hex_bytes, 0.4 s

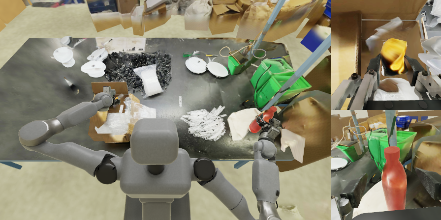R 672 955 543, 49 31 82, 86 1 -51, 84. L -329 1075 725, 0 83 56, 100 1 -1, 35. Camera 1252, 2 85 52, 100 -2 0

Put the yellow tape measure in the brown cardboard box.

81385B9A98008008000A572C7F0A427E973F7FDD15
